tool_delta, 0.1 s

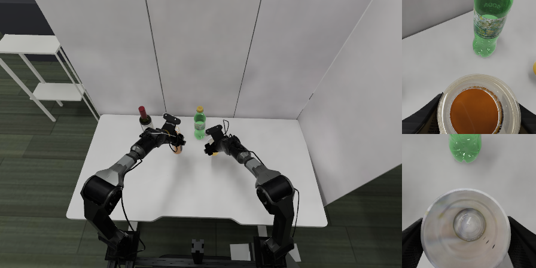R 73 928 542, -24 85 48, 89 0 45, 73. L -105 857 549, 28 80 54, 88 0 -47, 53. Camera 1055, 1 84 55, 100 -1 0

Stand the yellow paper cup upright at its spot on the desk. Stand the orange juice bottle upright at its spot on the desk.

R500478499503500496498 L521466514505500494489
